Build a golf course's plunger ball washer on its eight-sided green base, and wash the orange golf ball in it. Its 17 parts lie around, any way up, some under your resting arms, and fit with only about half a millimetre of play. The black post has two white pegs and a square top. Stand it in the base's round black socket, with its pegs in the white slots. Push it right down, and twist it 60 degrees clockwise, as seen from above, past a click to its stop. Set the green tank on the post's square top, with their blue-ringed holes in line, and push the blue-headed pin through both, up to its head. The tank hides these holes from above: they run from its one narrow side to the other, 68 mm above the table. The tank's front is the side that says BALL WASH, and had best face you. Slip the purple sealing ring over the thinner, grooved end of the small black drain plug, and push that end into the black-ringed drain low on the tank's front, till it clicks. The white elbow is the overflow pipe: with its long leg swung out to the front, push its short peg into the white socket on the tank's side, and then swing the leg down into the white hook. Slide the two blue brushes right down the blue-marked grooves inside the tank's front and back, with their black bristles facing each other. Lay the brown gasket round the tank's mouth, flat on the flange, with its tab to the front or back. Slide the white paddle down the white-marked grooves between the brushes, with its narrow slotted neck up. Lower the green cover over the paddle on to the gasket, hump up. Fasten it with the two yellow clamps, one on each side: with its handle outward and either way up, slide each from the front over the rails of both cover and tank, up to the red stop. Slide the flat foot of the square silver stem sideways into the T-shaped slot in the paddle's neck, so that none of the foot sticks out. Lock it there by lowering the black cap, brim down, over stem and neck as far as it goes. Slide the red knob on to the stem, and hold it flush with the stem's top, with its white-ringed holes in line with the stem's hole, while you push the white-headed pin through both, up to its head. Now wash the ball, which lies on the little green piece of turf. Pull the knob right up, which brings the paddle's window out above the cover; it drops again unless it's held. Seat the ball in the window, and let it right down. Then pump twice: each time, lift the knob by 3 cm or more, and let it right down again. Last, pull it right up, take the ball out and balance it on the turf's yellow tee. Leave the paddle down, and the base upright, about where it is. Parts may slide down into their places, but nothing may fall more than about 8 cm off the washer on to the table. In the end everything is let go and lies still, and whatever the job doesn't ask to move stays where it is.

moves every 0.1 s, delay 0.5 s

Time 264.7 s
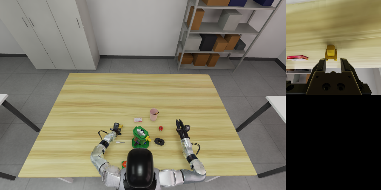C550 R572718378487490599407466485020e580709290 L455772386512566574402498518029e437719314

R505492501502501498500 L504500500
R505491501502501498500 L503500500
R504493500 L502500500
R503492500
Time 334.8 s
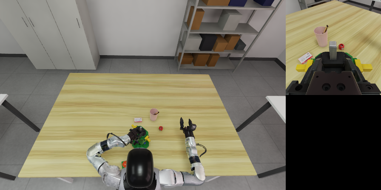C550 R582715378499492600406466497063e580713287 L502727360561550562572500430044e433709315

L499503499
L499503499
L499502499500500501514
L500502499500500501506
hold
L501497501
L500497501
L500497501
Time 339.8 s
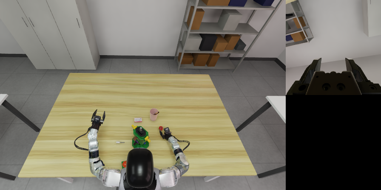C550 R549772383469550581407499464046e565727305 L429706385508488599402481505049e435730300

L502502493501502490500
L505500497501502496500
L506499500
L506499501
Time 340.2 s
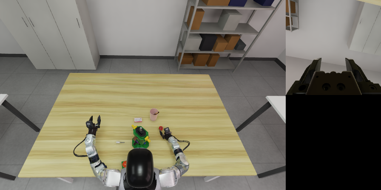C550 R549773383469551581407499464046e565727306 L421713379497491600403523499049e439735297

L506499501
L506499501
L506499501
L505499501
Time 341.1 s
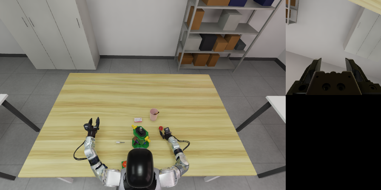C550 R549773383469551581407499464046e565727306 L421714377496491599406534500049e440737296

hold
hold
hold
hold
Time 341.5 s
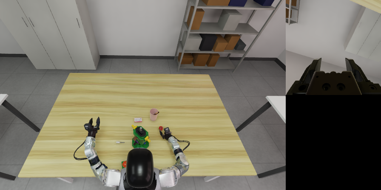C550 R549773383469551581407499464046e565727306 L421714377497490599406533500049e440737296

hold
R497504506
R495507511
R497508509
R501509507
R501508507
R498507508
R502506506
R501505503
R501505503
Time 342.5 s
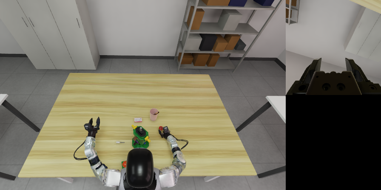C550 R547774386469550581407499464046e561728309 L421714377497490599406533500049e440737296

R500504503
R499505504
R500505504
R501504502499500499460
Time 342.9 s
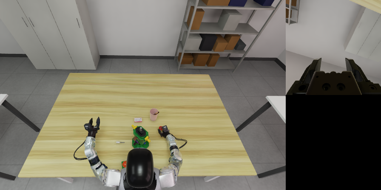C550 R546776389469550581407499465046e556728313 L421714377497490599406533500049e440737296

R505503499499501499460
R505502499499501499467
R501502499499500499467
R500502499499500499467
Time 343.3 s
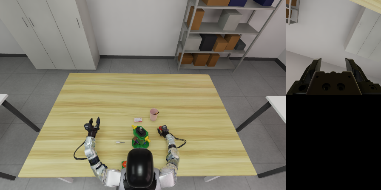C550 R545777391468550581407499464046e552728316 L421714377497490599406533500049e440737296

hold
hold
hold
hold
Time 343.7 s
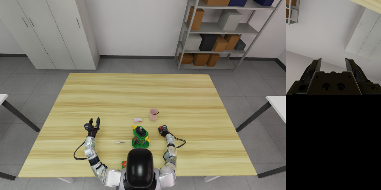C550 R545777391469550581406499465034e548727318 L421714377497490599406533500049e440737296

hold
hold
hold
hold
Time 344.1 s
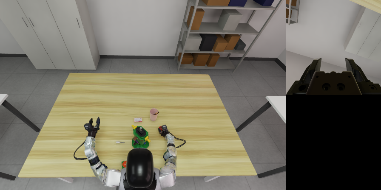C550 R545777391469550581406499465034e549727318 L421714377497490599406533500049e440737296

R501499500
R501498499
R500496500
R497495500
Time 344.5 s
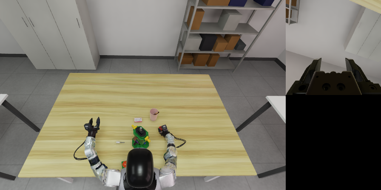C550 R545777391469550581407500464034e549727318 L421714377497490599406533500049e440737296

R496486501
R498478502
R492469505502498503490
R482466506502495505490
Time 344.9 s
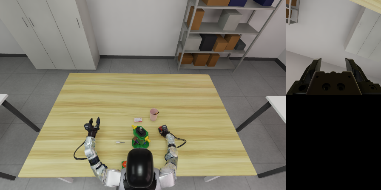C550 R546777391469551580407500464034e551727317 L421714377497490599406533500049e440737296

R475459508502491506490
R467450510503487507490
R459442508504482508490
R458439504503480507490
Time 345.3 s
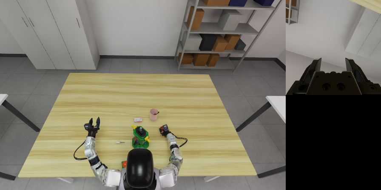C550 R547774390470553579407501465034e558726314 L421714377497490599406533500049e440737296

R458436498503480506490
R458436494503479505490
R459437486502478505490
R461437483503477504490
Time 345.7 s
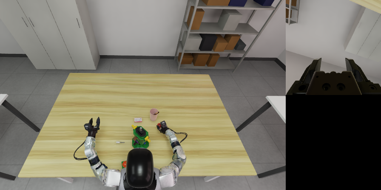C550 R538762392458551575412497453034e562721314 L421714377497490599406533500049e440737296

R464438476503477502490
R465439472503476502490
R467441465503475501490
R468444460502474500490
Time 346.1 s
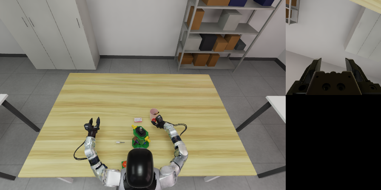C550 R524742391439548563426494433034e563713318 L421714377497490599406533500049e440737296

R470453452503471498490
R471461447503467497490
R477482454503470497490e496494503
R484497464503475497490e496502503
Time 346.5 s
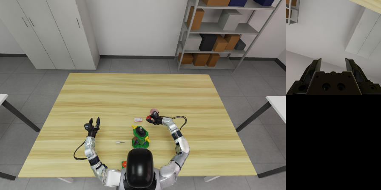C550 R512723383423547544448495415034e563703320 L421714377497490599406533500049e440737296

R490502479503484499490
R494496489505490501490
R496495496504495502490
R497493499503498502490
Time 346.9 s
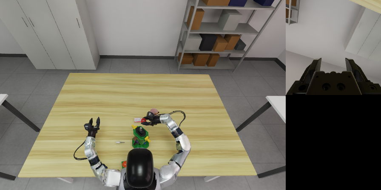C550 R502710367414549515480496402034e563696321 L421714377497490599406533500049e440737296

R498492500503499502490
R498491501503499502490
R497491501503499502490
R498491501503500502490
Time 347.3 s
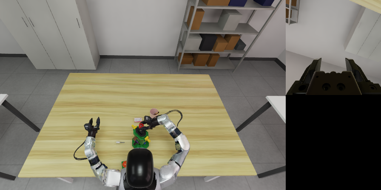C550 R499712359415552500498497400034e562696322 L421714377497490599406533500049e440737296

R498492501502500502490
R499493501
R499496501
R500498500
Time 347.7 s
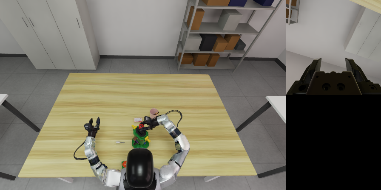C550 R499713358415553499499497400034e562697322 L421714377497490599406533500049e440737296

hold
hold
hold
hold
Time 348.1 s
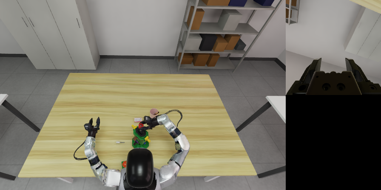C550 R499711359414552499500499400034e562696322 L421714377497490599406533500049e440737296

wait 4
R499502500500498502490
R498504500500496503490
R498504500501497502490
R499503500
R500504499
R501505500
R501506500
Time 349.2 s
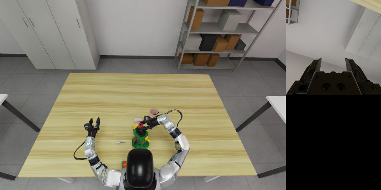C550 R498711358414550499501499400034e562697322 L421714377497490599406533500049e440737296

R500506500
R500507500
R500507500
R500508499
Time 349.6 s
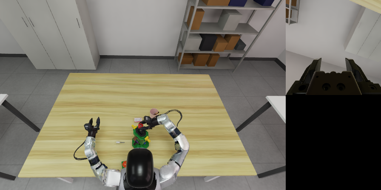C550 R498711359413549497503499400034e561697322 L421714377497490599406533500049e440737296

R499510499
R499509499
R499509499
R499510499
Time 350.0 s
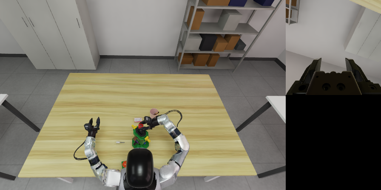C550 R498712359413549498502499400034e562698322 L421714377497490599406533500049e440737296

R499509499
R499510499
R499511499
R499510499
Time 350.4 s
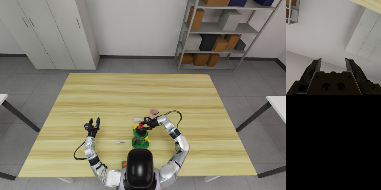C550 R498714359413549498502500400034e562699322 L421714377497490599406533500049e440737296

R498510498
R499511498
R499511498
R499507499
